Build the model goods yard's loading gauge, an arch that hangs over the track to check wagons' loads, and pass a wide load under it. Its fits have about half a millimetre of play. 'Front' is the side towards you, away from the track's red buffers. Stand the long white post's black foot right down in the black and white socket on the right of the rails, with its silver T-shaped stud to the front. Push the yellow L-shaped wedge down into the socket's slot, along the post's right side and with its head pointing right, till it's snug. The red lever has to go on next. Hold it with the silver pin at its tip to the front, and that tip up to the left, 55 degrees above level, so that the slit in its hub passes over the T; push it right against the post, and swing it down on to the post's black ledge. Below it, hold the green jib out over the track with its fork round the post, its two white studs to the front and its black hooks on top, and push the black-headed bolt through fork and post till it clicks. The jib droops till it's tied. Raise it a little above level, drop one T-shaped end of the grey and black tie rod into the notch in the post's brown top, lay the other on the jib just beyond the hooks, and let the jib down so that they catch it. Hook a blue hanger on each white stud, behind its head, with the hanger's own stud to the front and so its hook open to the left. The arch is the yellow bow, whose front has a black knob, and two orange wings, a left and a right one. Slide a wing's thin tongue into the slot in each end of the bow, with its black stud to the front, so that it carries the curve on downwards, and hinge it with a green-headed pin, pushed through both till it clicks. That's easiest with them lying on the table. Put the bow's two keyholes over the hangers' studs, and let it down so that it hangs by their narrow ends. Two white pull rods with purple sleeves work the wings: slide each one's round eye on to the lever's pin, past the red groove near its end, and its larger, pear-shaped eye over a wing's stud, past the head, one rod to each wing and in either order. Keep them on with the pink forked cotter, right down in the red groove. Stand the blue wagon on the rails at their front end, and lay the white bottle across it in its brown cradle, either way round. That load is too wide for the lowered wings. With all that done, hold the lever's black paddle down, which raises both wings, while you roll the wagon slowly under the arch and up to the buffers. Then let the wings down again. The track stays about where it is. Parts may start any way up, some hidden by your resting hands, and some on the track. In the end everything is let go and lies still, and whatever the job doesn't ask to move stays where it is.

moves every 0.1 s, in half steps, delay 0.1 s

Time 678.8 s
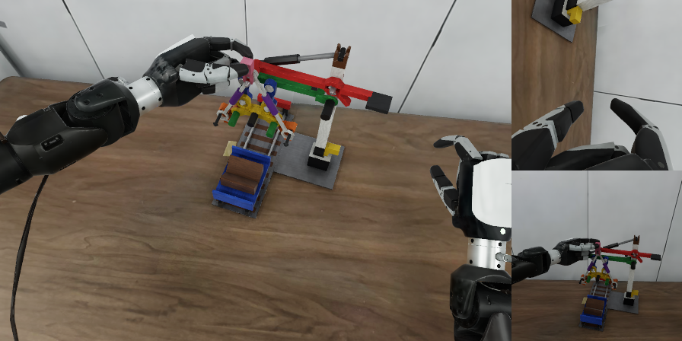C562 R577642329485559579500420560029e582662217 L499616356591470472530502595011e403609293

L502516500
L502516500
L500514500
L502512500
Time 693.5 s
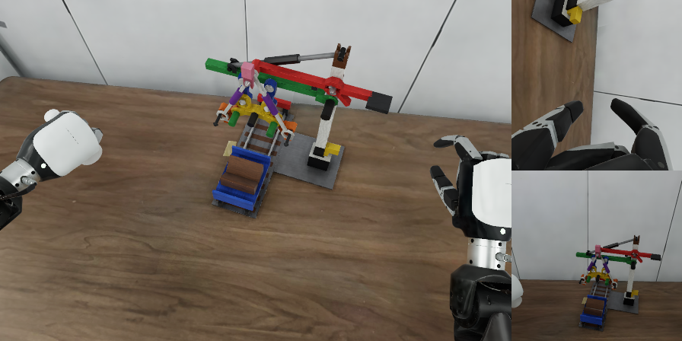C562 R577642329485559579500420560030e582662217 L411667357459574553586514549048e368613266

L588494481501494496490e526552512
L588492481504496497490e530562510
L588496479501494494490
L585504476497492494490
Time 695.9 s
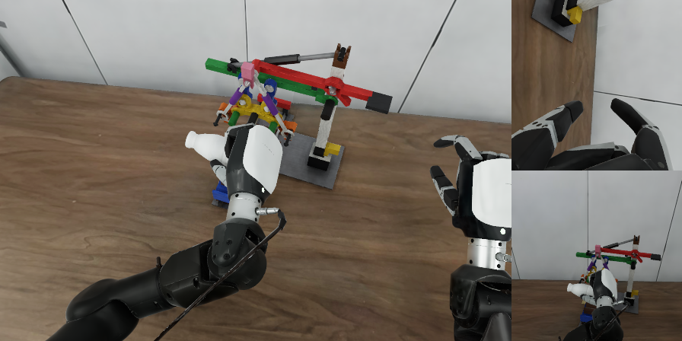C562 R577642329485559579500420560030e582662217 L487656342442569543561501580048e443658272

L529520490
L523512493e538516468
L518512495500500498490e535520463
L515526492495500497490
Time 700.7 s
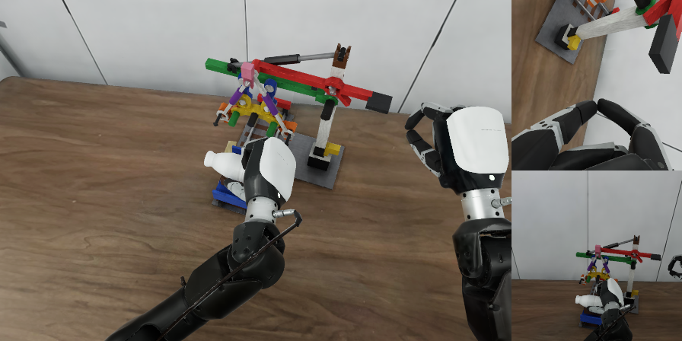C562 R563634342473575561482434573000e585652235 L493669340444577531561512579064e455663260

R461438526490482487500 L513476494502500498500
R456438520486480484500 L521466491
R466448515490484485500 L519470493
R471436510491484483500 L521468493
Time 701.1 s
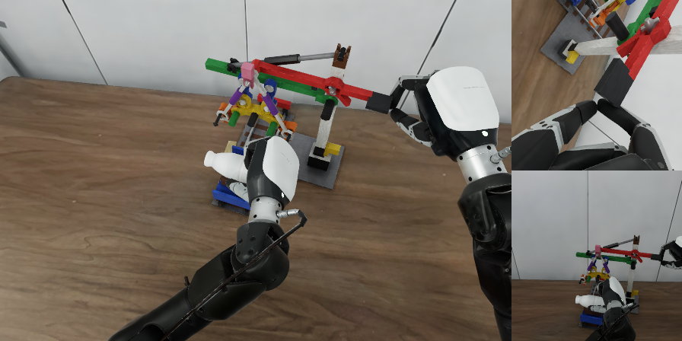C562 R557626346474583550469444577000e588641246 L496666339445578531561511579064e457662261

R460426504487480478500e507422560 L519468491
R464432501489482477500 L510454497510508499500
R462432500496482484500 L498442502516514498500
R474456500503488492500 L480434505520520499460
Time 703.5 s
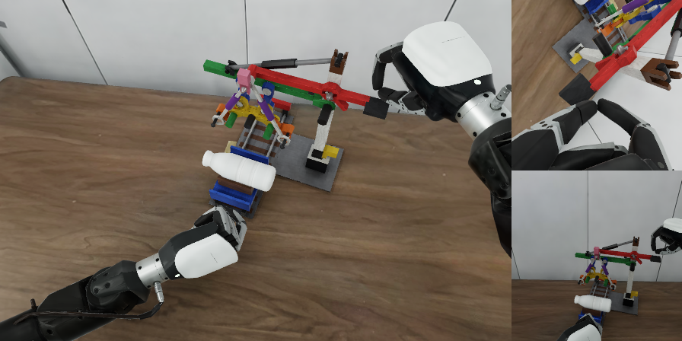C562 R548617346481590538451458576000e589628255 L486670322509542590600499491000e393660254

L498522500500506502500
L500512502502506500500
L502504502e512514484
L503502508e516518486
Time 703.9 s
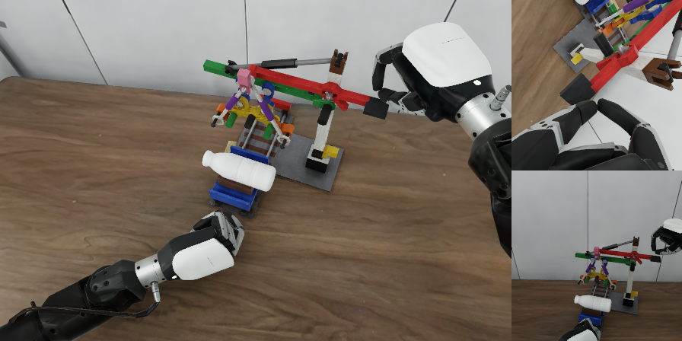C562 R548617346481591538451458576000e589628255 L485675322512541590599500486000e393662252

L506500511500502500500
L506502515
L504500514e514508498
L505494507e514508496
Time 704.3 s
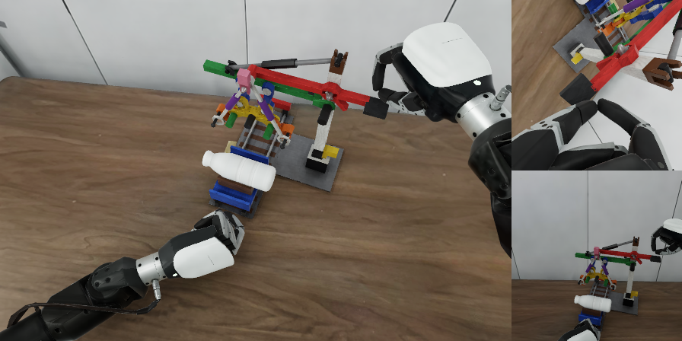C562 R548617346481591538451458576000e589628255 L486677323513542590599501485000e395664251

L505492503
L504498499
L504498499
L504496499
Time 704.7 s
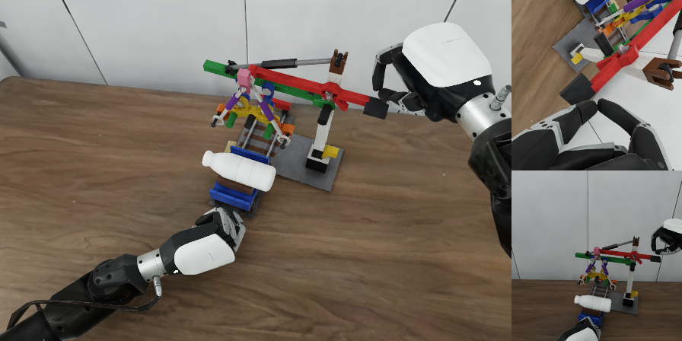C562 R548617346481591538451458576000e589628255 L486676324513541590599500485000e396664250

L502498500
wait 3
R499500496
R499502490
R494506487
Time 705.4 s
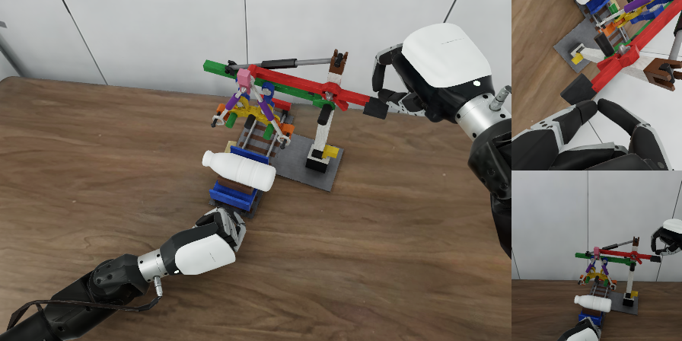C562 R548617346481591537451458576000e589628255 L486676324513541590599500485000e397665250

R494508489
R497506492
R499508496
R500512498
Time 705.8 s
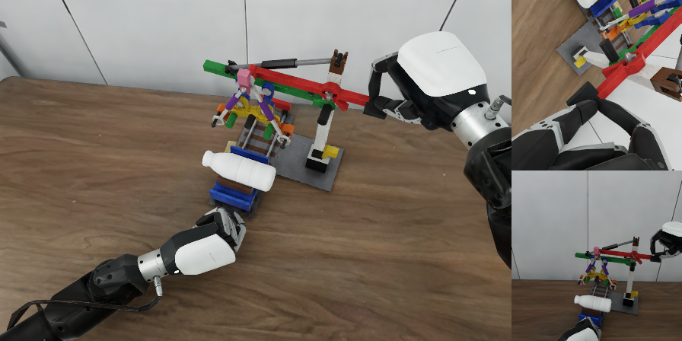C562 R547619344481591537450459576000e590630254 L486676324513541590599500485000e397665250

R500512500
R502512500
R502514500
R502512500
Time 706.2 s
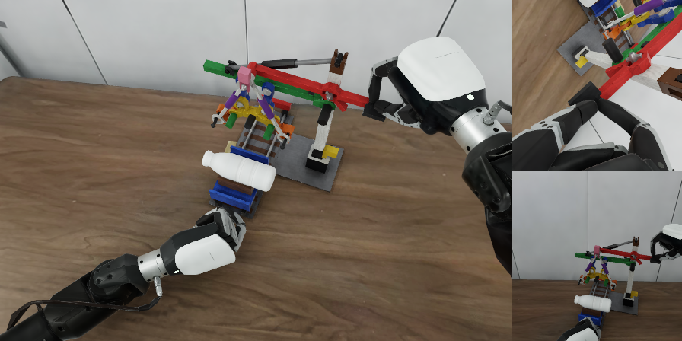C562 R548621343481591537451458577000e590631253 L486676324513541590599500485000e397665250

R502514500
R500516500
R500516500
R500518498
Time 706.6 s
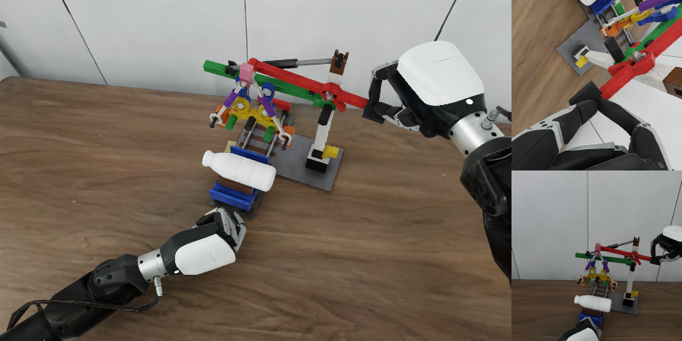C562 R548622343481590538451458576000e590632252 L486676324513541590599500485000e397665250

R500520498
R500518498
R500518498
R500518498
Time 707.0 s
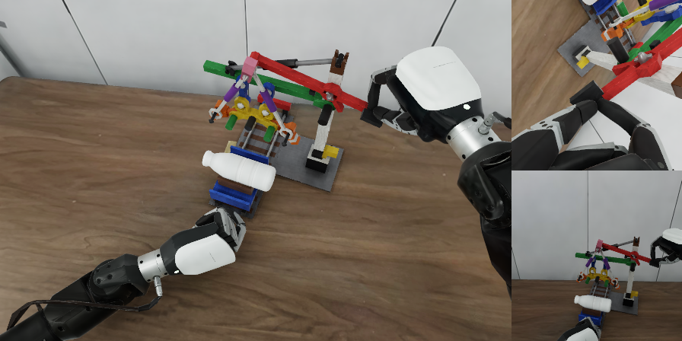C562 R548624343481590538451457576000e589634251 L486676324513541590599500485000e397665250

R498518498
R498518498
R500500500
R500500500
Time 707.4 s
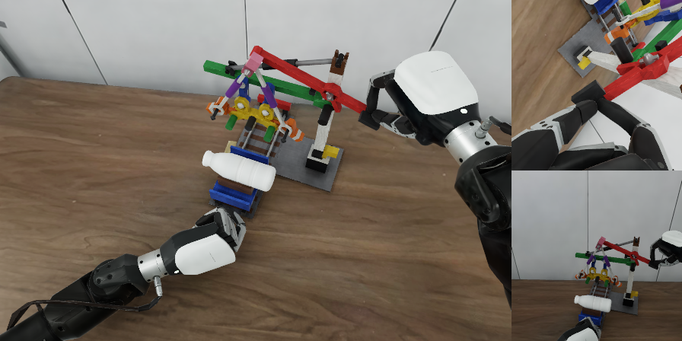C562 R548626343481590538452458577000e589635250 L486676324513541590599500485000e397665250

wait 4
R500504500
R498506500
R498506500
R498508500
R496510501
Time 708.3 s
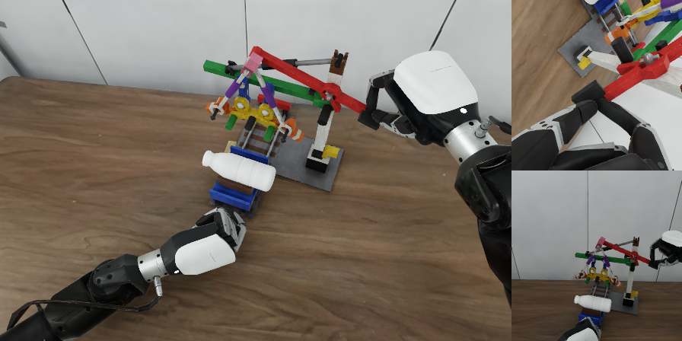C562 R548626343481591538451458576000e589635250 L486676324513541590599500485000e397665250

R496514503
R496514501
R500500500
hold
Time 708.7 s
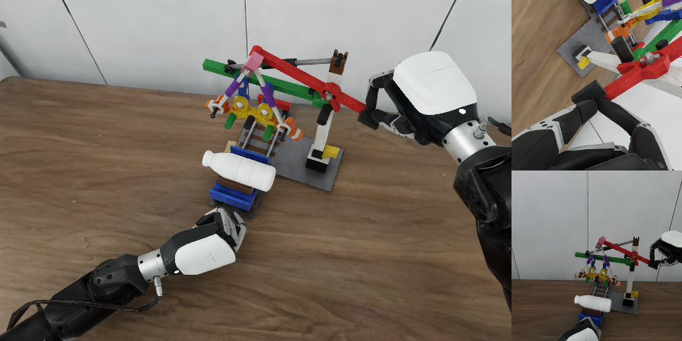C562 R548626343481590539452457576000e589635250 L486676324513541590599500485000e397665250

hold
hold
hold
L499500506
L497500510
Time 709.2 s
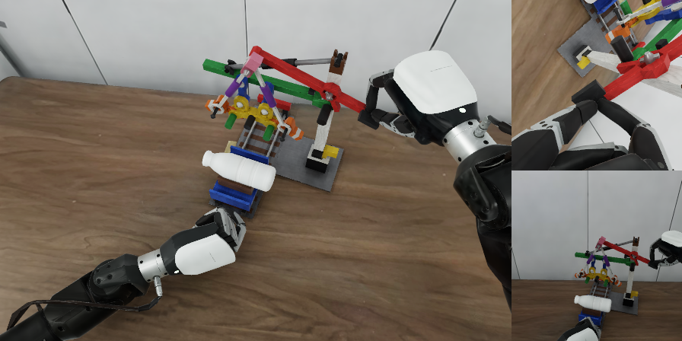C562 R548626344481591538451458577000e589635251 L486676324514541590599500485000e397664251

L494500515
L494500517
L496500513e510506497
L498498514e514508496
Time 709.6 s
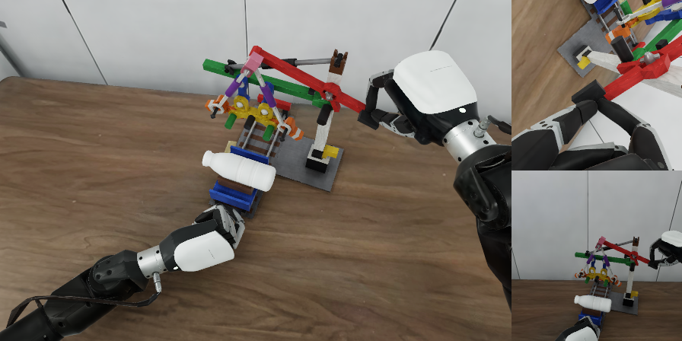C562 R548626344481591538451458577000e589635251 L486676326514541590599501485000e397664251

L502500516
L502506512
L504504512
L506500513
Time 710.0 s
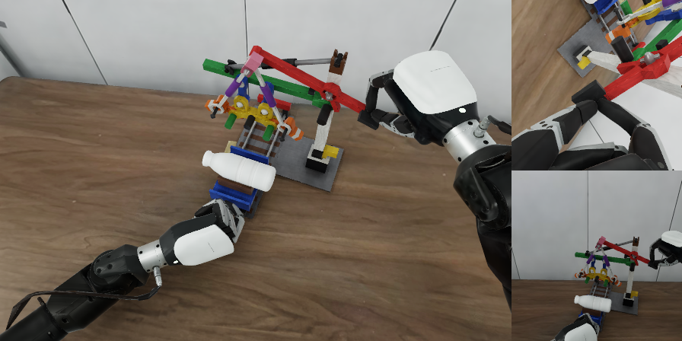C562 R548626344481591538451458577000e589635251 L486676328513541590599500485000e399665251

L506498513
L506500513
L508500513e517506504
L506500513e516506502
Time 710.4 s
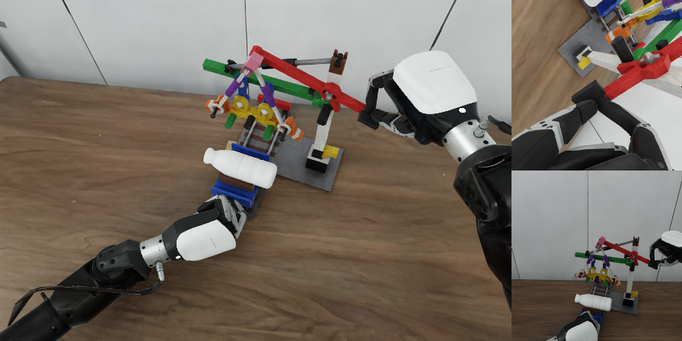C562 R548626344481591538451458577000e589635251 L487676330513541590599501485000e400665253

L506500513
L506502515
L506500513
L506498513
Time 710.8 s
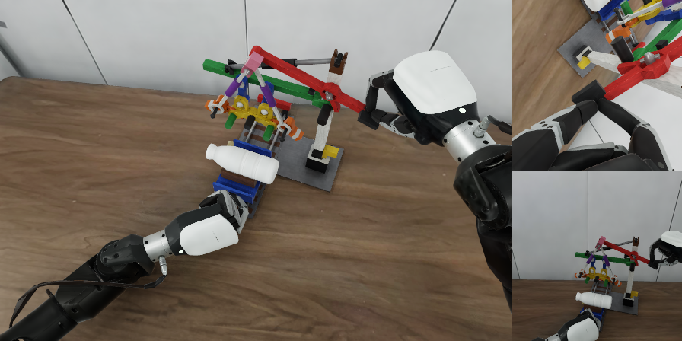C562 R548626344481591538451458577000e589635251 L488676333513541590599500485000e403666254

L506500513
L506500513
L506500513
L506498515
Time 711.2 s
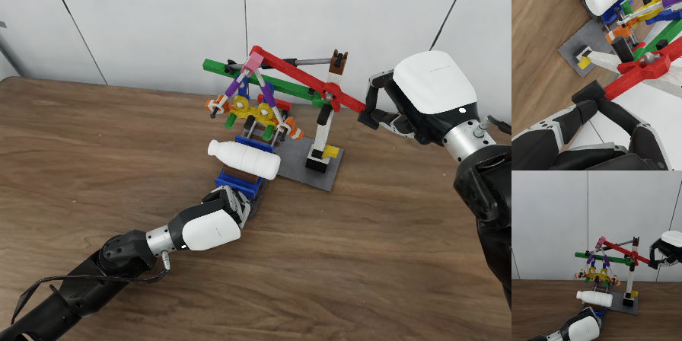C562 R548626344481591538451458577000e589635251 L488677335513541590599501485000e404665255

L506498513
L506498515e517504506
L506498515e519504505
L506498513
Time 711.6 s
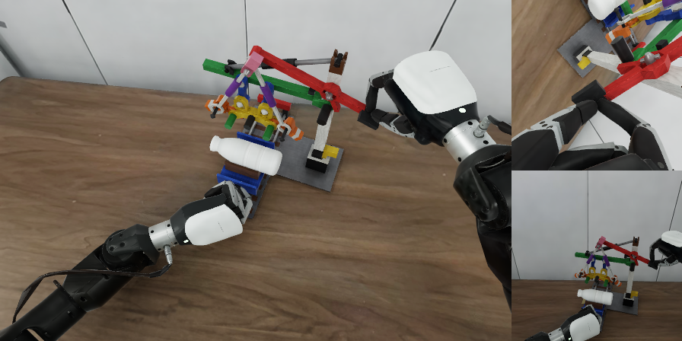C562 R548626344481591538451458577000e589635251 L489676337514541590599500485000e406665257

L506498513
L506500515502502500500
L506500513
L506500515
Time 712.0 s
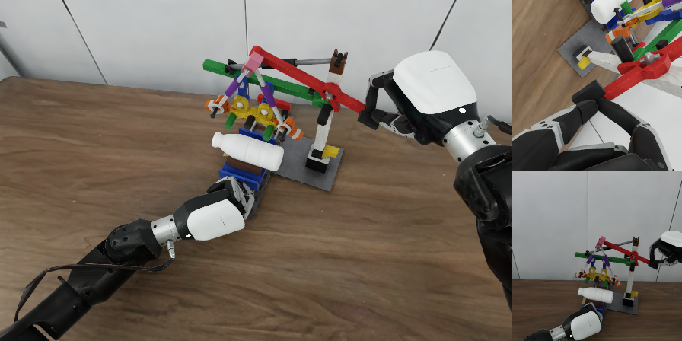C562 R548626344481591538451458577000e589635251 L490677339514541590599500484000e409665258

L506496515
L506496513
L506496513
L506496515
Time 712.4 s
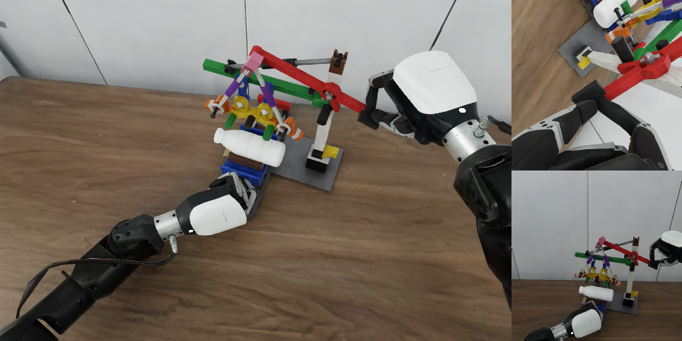C562 R548626344481591538451458577000e589635251 L491677342514541590599501484000e410665260

L506496515
L506496515e519502505
L506496515e519502505
L506498513
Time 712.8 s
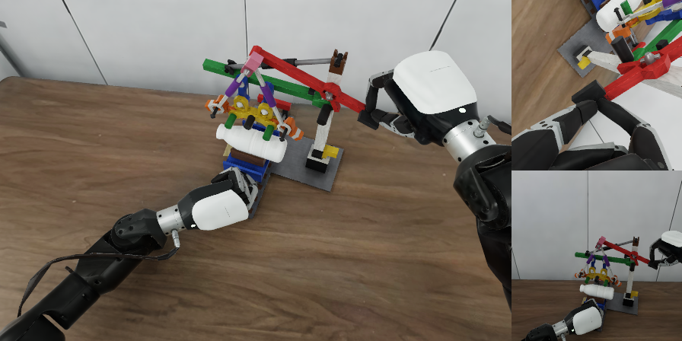C562 R548626344481591538451458577000e589635251 L492676344514540590599500484000e413664262

L506500513
L506500515
L508498513
L506496513
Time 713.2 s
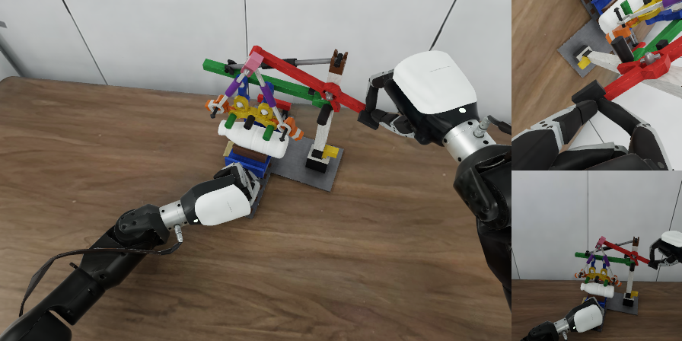C562 R548626344481591538451458577000e589635251 L493677347514541590599501484000e415664263

L506496515
L506496513
L506496515
L508496515
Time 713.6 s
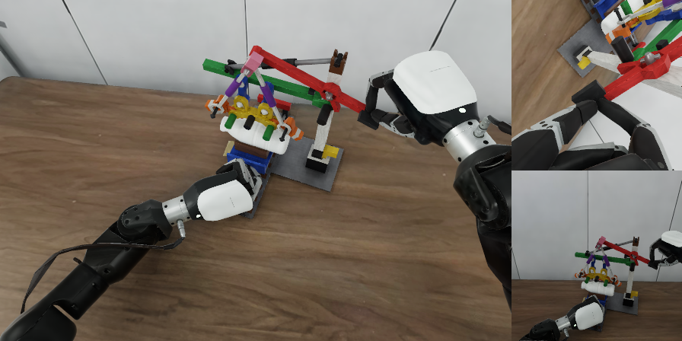C562 R548626344481591538451458577000e589635251 L494677349514541590599501484000e417663265

L506496513
L506496513
L506496515
L506496515
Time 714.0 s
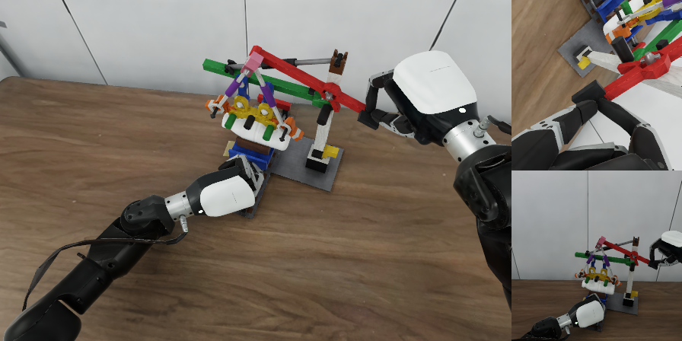C562 R548626344481591538451458577000e589635251 L495677351514541590599501484000e419662267

L506496515
L506496515e521498505
L506496513e519500505
L506496513
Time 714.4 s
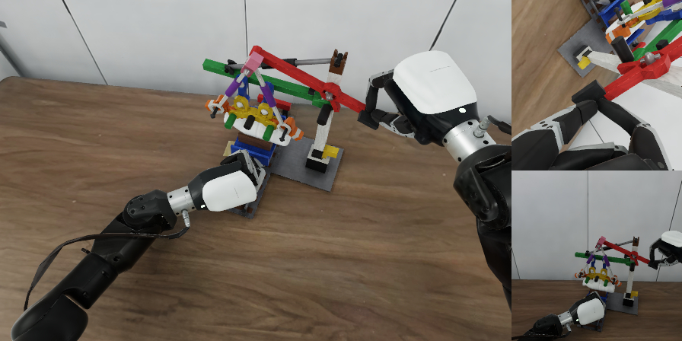C562 R548626344481591538451458577000e589635251 L496676354514540590599500484000e422661269

L508500515
L506500513
L506496515
L506496515
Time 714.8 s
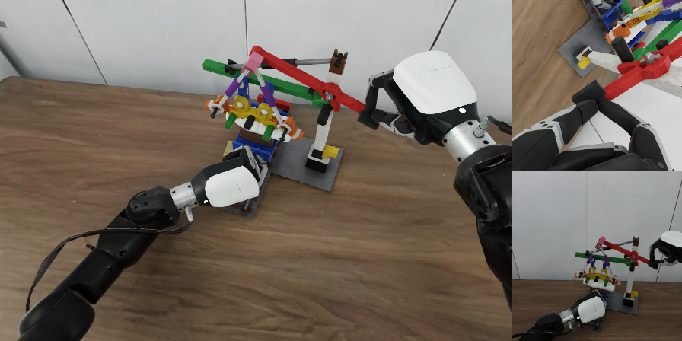C562 R548626344481591538451458577000e589635251 L497677356514541590599501484000e424660270

L506496513
L506496513
L508496515
L506496513
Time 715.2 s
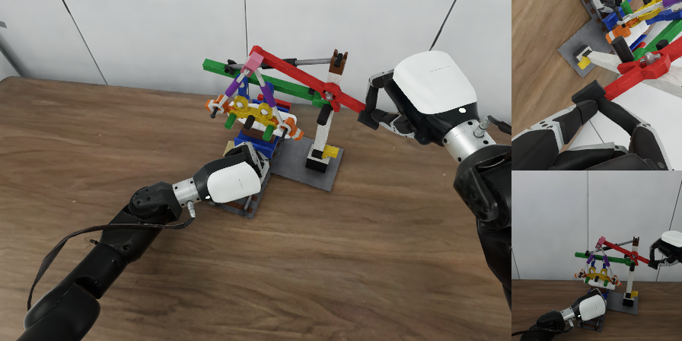C562 R548626344481591538451458577000e589635251 L498677358514541590599501484000e426658272

L506494511
L503496510
L503496510
L503496510
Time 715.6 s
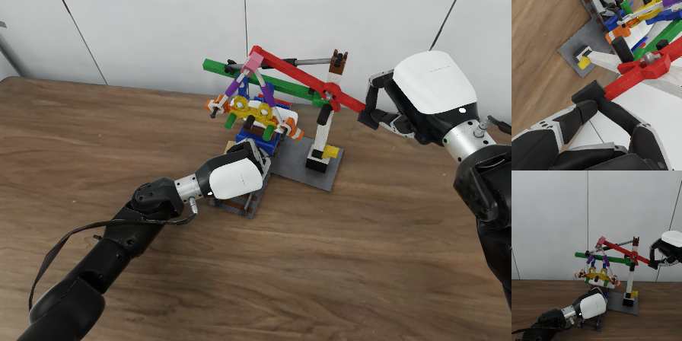C562 R548626344481591538451458577000e589635251 L499677360514541590599501484000e429657274

L505494509
L503494510
L503494508
L503496508
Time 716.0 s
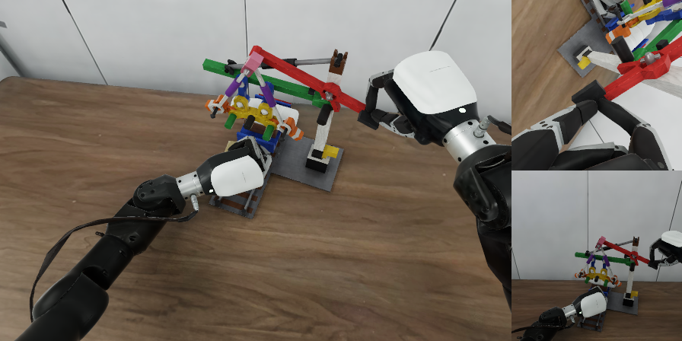C562 R548626344481591538451458577000e589635251 L499677361514541590599501484000e430656275

L503496508
L503496510
L503494508
L503494508
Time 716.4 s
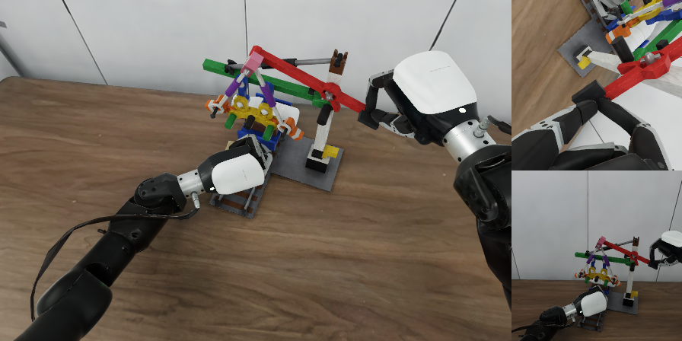C562 R548626344481591538451458577000e589635251 L500677362514541590599501484000e432655276

L503496506
L500500500500500500500
L500500500
hold
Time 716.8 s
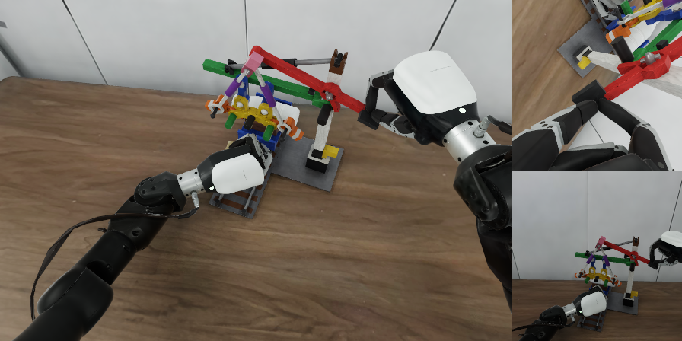C562 R548626344481591538451458577000e589635251 L500677362515541590599501483000e432654276

hold
L497498496
R498502500 L497496492
L493496483500498498500
L486500476
R498500498 L478506461
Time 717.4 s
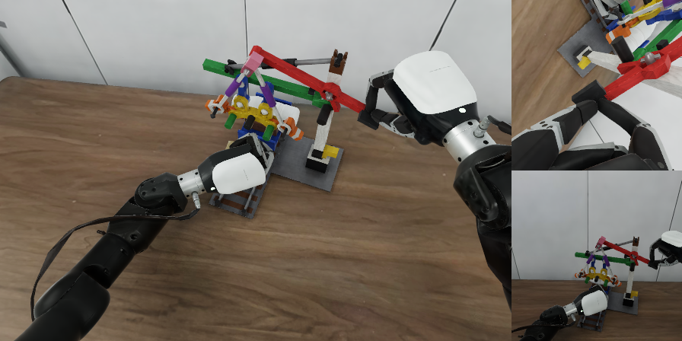C562 R548626343481591538451458577000e589635251 L500675361515540591599500484000e429656274

L475506451498498498500
R496500499 L471506442
L470508434
R496498499 L470510432
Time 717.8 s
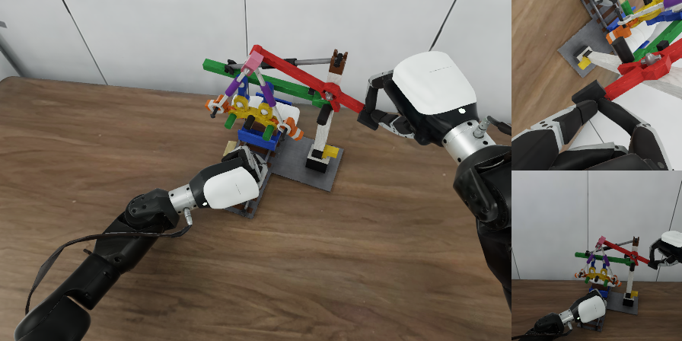C562 R548627343481591538451458576000e589635251 L496674352514540590599498485000e421662267

R496494499 L470510434
R498494498 L480510456
R498488500 L483510464
R498484500502498502500 L481508464
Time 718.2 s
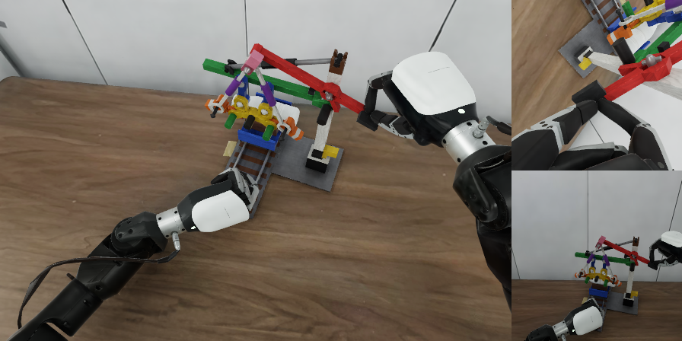C562 R548627343482591537451459577000e589635251 L492675342514540590599498485000e413667258

R498484500 L486502476
R500480500 L490508487
R500476502 L493508497e488494504
R500474502 L496504499e489494506
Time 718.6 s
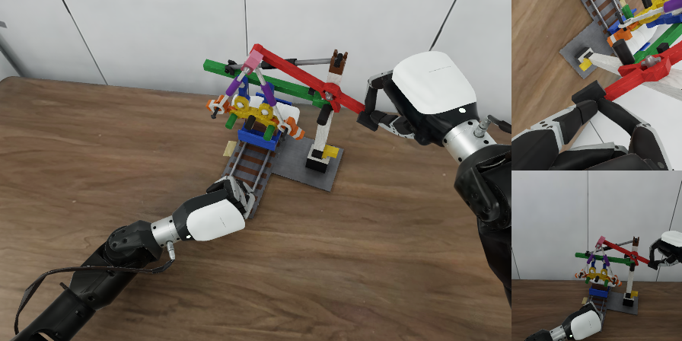C562 R548626343481591537451459577000e589634251 L491675338514541590599498485000e411668255

R498470502
R498470502
R498470502
R498470502
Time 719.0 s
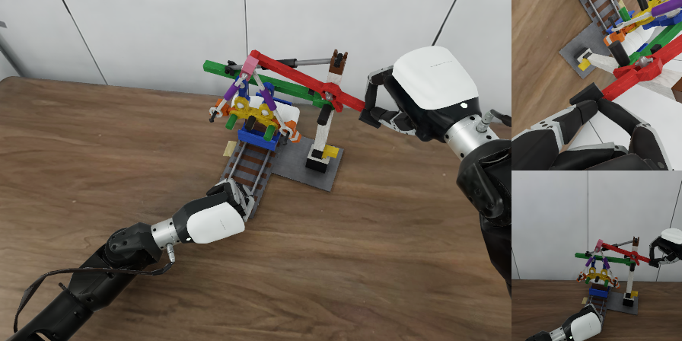C562 R547624343481591536450459576000e589633252 L490676338514541590599499485000e410667255

R498468502
R498474502
R500474502
R500474502
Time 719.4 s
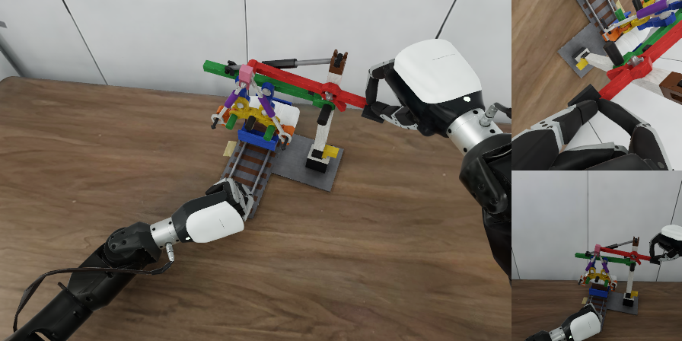C562 R547621343481591537450459576000e589631253 L490676338514541590599499485000e409667255

R500470502
R500474502
R502480502
R502484502
